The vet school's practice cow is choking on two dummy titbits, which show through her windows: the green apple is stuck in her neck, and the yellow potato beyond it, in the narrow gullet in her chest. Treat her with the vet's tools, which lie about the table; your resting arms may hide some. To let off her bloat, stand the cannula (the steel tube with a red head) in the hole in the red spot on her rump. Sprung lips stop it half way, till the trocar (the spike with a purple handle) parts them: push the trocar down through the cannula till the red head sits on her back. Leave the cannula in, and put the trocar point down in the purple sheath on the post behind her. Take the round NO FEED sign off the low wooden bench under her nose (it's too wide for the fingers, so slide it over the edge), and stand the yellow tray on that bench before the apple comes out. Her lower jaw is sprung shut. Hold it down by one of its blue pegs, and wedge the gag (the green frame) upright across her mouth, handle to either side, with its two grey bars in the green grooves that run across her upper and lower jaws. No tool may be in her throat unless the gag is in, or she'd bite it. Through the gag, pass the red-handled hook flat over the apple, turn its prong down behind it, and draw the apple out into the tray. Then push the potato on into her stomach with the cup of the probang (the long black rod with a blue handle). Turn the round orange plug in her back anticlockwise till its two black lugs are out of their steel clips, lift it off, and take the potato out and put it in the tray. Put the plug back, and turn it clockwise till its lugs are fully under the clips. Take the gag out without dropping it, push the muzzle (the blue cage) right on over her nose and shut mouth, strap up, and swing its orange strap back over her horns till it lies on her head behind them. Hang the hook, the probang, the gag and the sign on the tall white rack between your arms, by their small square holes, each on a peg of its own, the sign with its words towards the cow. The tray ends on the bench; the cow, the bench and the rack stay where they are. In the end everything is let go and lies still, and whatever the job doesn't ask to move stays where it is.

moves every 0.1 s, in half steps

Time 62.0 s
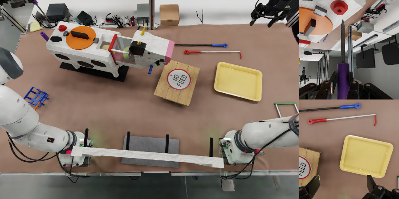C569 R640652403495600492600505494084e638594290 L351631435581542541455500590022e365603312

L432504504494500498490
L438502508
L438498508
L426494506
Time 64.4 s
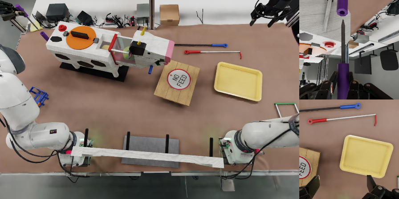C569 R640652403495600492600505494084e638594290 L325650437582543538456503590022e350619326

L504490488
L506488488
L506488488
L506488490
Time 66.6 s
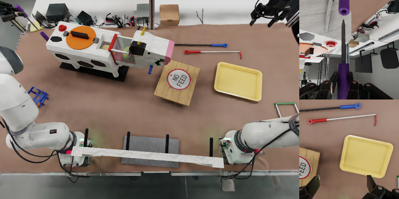C569 R640652403495600492600505494084e638594290 L326650435582542539457501590022e350616324

L508518502
L508518502
L506516500502502502490
L504516500
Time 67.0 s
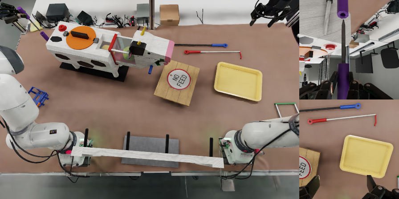C569 R640652403495600492600505494084e638594290 L326652436582542539457499590022e351616324

L502516500
L500516500
L502512502
L502508502
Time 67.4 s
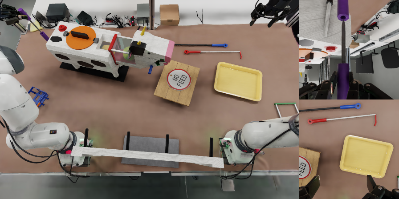C569 R640652403495600492600505494084e638594290 L326654435582542539458498591022e351616325

L502506504
L502504504
L500504502
L500504502
L500504502
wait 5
L498506500
L498510500
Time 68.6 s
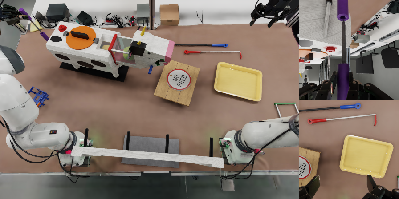C569 R640652403495600492600505494084e638594290 L327654435582542539458498591022e351616325

L498514500
L498520500
L498516500
L496518500
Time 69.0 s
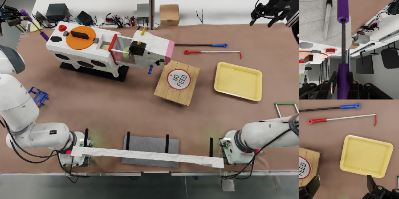C569 R640652403495600492600505494084e638594290 L327656435582542539458498591022e352616325

L496520500
L496522502
L496524502
L496526502
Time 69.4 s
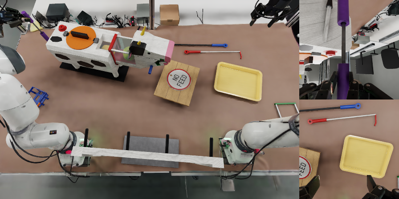C569 R640652403495600492600505494084e638594290 L327659435582542539458498591022e352616325

L496526502
L496526504
L496526504
L496526504
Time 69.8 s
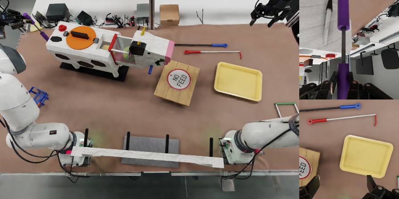C569 R640652403495600492600505494084e638594290 L327661435582542539458498591022e352617325

L496528504
L496528502
L496526502
L496526502
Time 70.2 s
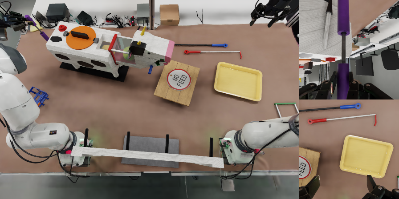C569 R640652403495600492600505494084e638594290 L327664435582542539458498591022e352617326

L496526504
L496526504
L498526504
L498526504
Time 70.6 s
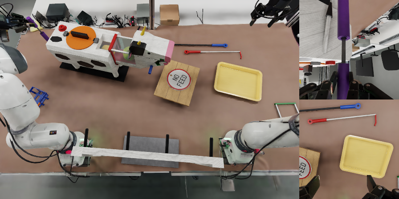C569 R640652403495600492600505494084e638594290 L327667435582542539458498591022e353618327

L498526504
L496526504
L496526504
L496526504
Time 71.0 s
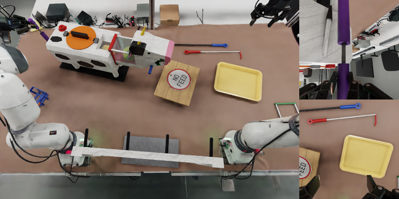C569 R640652403495600492600505494084e638594290 L327670435582542539458498591022e353618327

L496526504
L496526504
L496524504
L496524504
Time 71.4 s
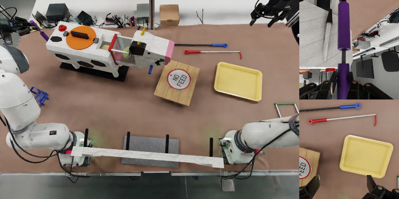C569 R640652403495600492600505494084e638594290 L327673435582542539458498591022e353619328

L498524504
L498524506
L496526506
L496526506
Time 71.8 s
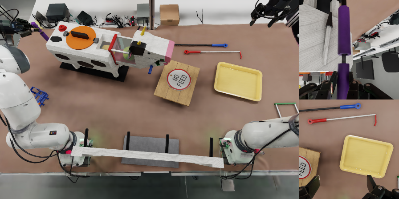C569 R640652403495600492600505494084e638594290 L327676435582543539458498591022e353619328

L496526506
L496526506
L496524506
L496520506
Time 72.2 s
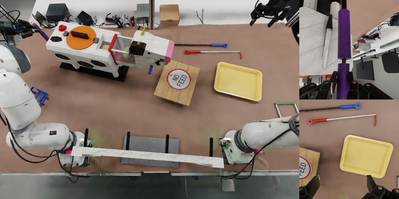C569 R640652403495600492600505494084e638594290 L327678435582543539458499591022e353620329

L496518506
L496516506
L496516506
L496514504
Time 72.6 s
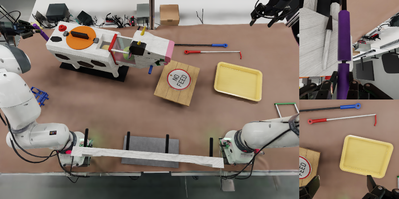C569 R640652403495600492600505494084e638594290 L327679435582543538458499591022e353620329

L496510504
L496504504
L500500500500500500490
hold
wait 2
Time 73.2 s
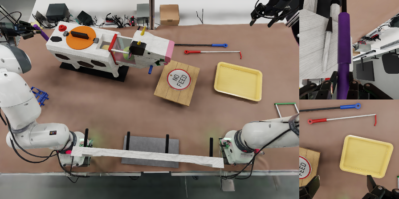C569 R640652403495600492600505494084e638594290 L327680435582543538458499591022e353621330

R480516496498510504500 L500500500500500500537
R458530490496522506500 L500500500500500500537
R434548486494532510500 L482490492500500500537
R416562482494538514500 L462478484500500500527
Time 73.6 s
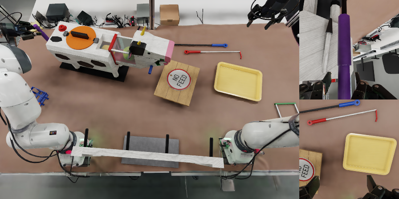C569 R637654402493599490599505487084e637594290 L327681435582543538458499591044e353621330

R420558484496534514500 L454468480500500500515
R420558480496536514500 L436456470
R418556476496540514500 L426446464
R426548474496536514500 L432450466
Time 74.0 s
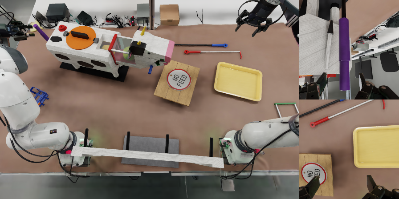C569 R625664402486598488594510467084e636594290 L318677431581542540457497590059e349621328

R424548470496538514500 L436456468
R420548468496540514500 L442462472494504502500
R428542470496536512500 L454470480494504502500
R424546468496538512500 L470478488492504500500
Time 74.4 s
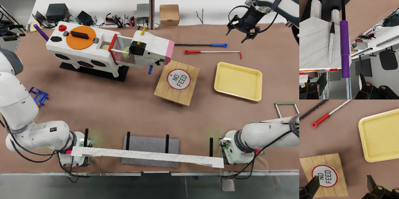C569 R614671399479597488586512451084e636593288 L310673427581542541457496590059e344622327

R422548468496540514500 L484484494492502500500
R428544470496538514500 L494488498492502500500
R428546468496538514500 L498488500492502500500
R424548468496540514500 L498486498492502498500
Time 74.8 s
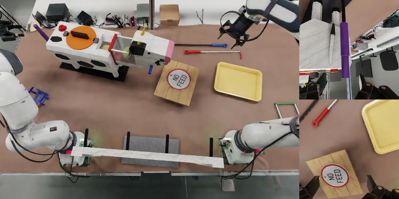C569 R604679397472595489575515436084e635593287 L309673427581542540458496591059e343623327

R430542468496538512500 L498484498492500498500
R428544466496538512500 L498484498492500498500
R424546466494540512500 L498484498494500498500
R432540468496538512500 L498484498494500498500
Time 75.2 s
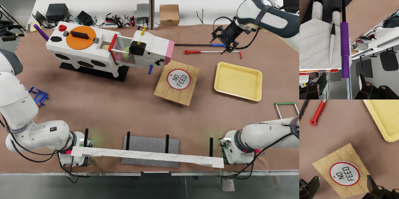C569 R594686395466593491562515423084e634593286 L309673427581542540458496591059e343624328

R430542468494540512485 L498484498494500498500
R428544466494542512485 L498484498494500498500
R434538468496538512485 L498484498494500498500
R432542466494538512490 L498484498494500498500
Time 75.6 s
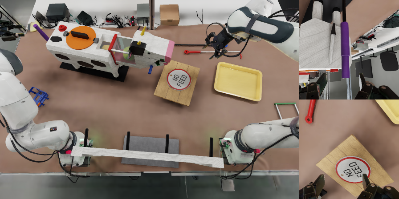C569 R583693393460591494546515413069e632593285 L309672427582542539458497591059e343624328

R430544466494542512492 L496484498
R440538468494538510492 L494488498
R436542468494540510500 L494494498
R432542468494542510500 L496500500
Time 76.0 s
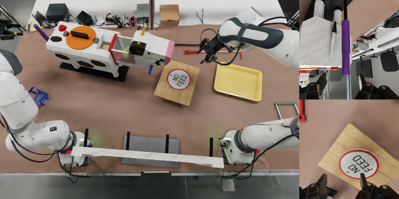C569 R574699390456590498531513406061e631593285 L309671426582543539458498591059e342624327

R442538472494538510500
R438542470492540510500
R436546470492542510500
R444542476494538508500
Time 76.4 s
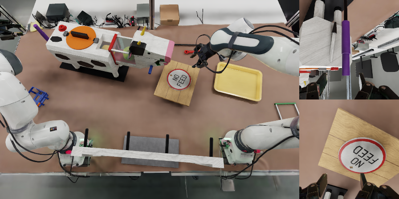C569 R563705387451587504510510401061e629593284 L309671426582543539458499591059e342624327

R440550474492540508500
R436554476490542508500
R446548480492536508500
R442552478492538508500
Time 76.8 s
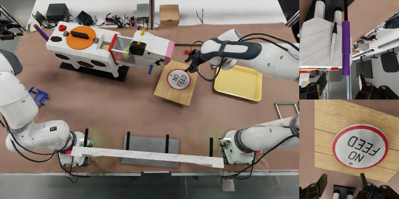C569 R555711384449586509494507400061e627593285 L309671426582543538458499591059e342624328

R440554478492542508500
R450548480492538506500
R444552484492534504500
R438554490492530504500
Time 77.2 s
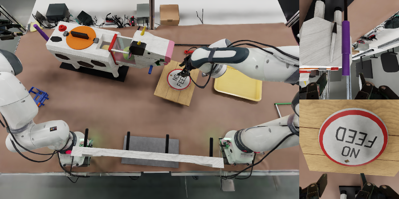C569 R545718380448584515476502403061e623595290 L309671426582543538458499591059e342624328

R442548498494526504500
R440546510496520504500
R444540518498514502500
R448536524498510502500
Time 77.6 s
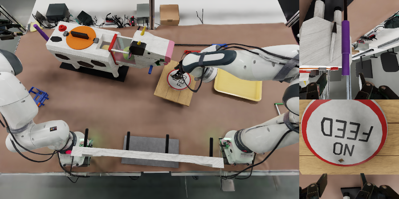C569 R537724380449584517469500405061e619598296 L309671426582543539458499591059e342624328

R458530522500508502500
R466524520500506502500
R472520516
R476516514
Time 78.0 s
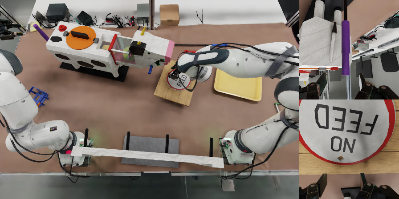C569 R532727382448584517468500405061e616600301 L309671426582543539458499591059e342624328

R478516512
R478514510
R478516510
R480516510
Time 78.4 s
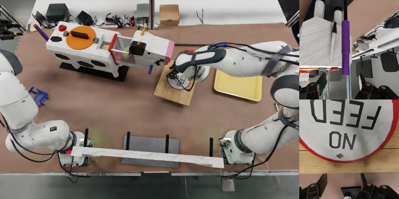C569 R529728383448584517467499406061e615602303 L309671426582543539458499591059e342624328

R486514508
R492512506
R496510506
R498506504
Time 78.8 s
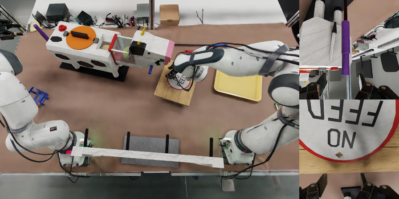C569 R528729384448583517467499406061e614603305 L309671426582543539458499591059e342624328

R498506504
R500506504
R500506504
R500506504
R500506504
R500506504
R500506502
R500506502
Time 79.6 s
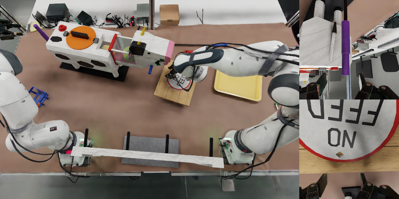C569 R527729384448583518466499406061e614603305 L309671426582543539458499591059e342624328

R500506502
R500504502
R502504502
R502504502
R502504502
R502504502
R502502502
hold
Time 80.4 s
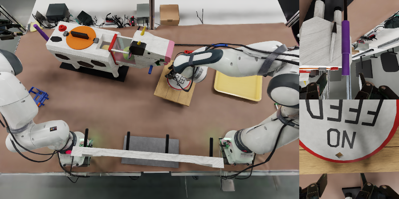C569 R527730384448584518466500406061e613603305 L309671426582543539458499591059e342624328

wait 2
R498506502
R494512504
R492516504
R490520504
R488520504
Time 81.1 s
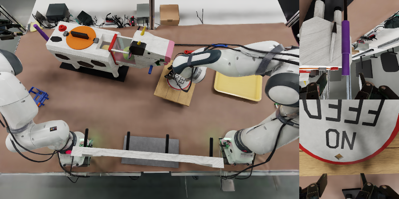C569 R527731384449584519465500406061e612604306 L309671426582543539458499591059e342624328

R488520504
R488518504
R490518504
R490518502
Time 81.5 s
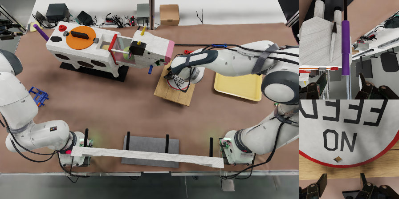C569 R526735385449584519465499406061e611606309 L309671426582543539458499591059e342624328

R492516502
R492516500
R494516500
R496516500
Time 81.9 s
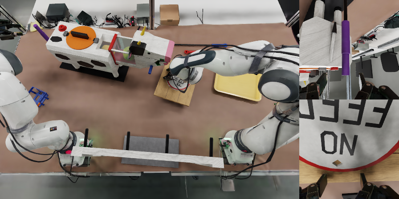C569 R525737385450584519465500406061e610607311 L309671426582543539458499591059e342624328

R496516500
R498516500
R500520500
R500500500500500500500
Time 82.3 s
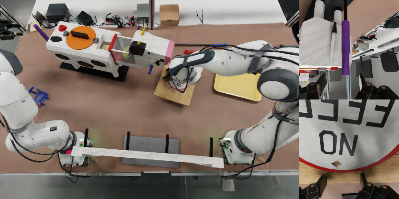C569 R524738385450584519465501406061e610608311 L309671426582543539458499591059e342624328

hold
hold
hold
hold
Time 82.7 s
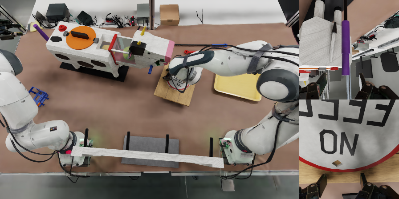C569 R524738385450584520465501406061e609608311 L309671426582543539458499591059e342624328

R514500492
R528502486
R542502482
R556502476
R568502470
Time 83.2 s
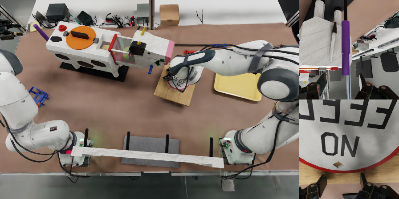C569 R525738385449584520465501406061e610608312 L309671426582543539458499591059e342624328

R576502466
R580504460
R580504458
R580504454
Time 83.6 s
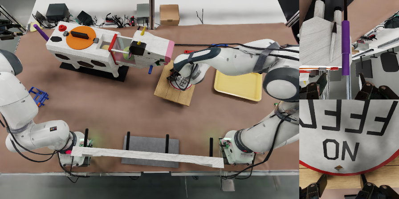C569 R531738384449584520464501407061e613606311 L309671426582543539458499591059e342624328

R580504452498496500500
R566504456
R564504458
R558504460
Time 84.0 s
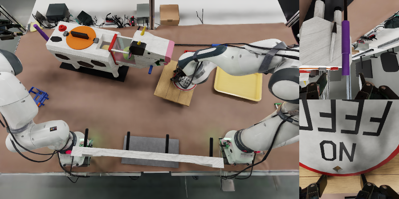C569 R538738382449583520465500407061e616604309 L309671426582543539458499591059e342624328

R556504460
R548504460
R548504460
R546504460
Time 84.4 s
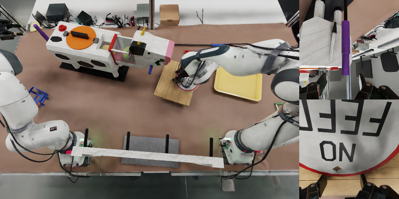C569 R541738381449583520465500406061e617603307 L309671426582543539458499591059e342624328

R548504462
R548506462
R546506462
R540506464
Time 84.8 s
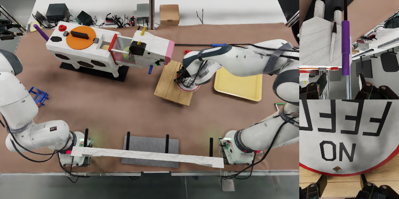C569 R543738380449583520465500406061e618602306 L309671426582543539458499591059e342624328

R536504466
R532504468
R530504468
R530504468
R530504468
R530504468
R530504468
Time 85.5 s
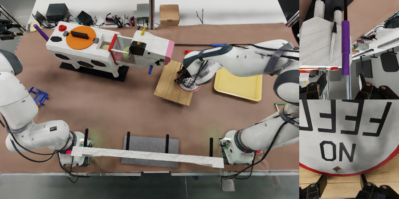C569 R544738380449584520465500406061e618602306 L309671426582543539458499591059e342624328

R542484464
R552462462
R564444474502490502500
R566430492506482504500
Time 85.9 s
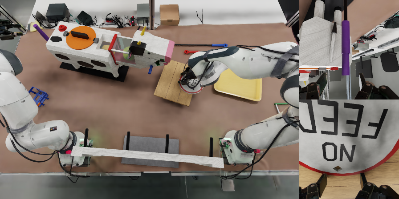C569 R551736376448583518467499406061e621599300 L309671426582543539458499591059e342624328

R560442520512470508500
R554460542516460512500
R546480554520454514500
R542492558522452516500
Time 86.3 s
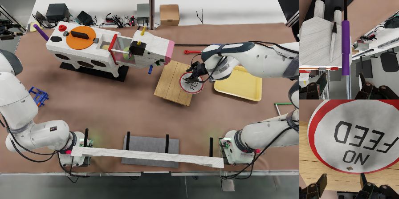C569 R561731379440579513484504401061e626596295 L309671426582543539458499591059e342624328

R538494560524452518500
R534496562526454520500
R534496558528454520500
R538498554530456520500
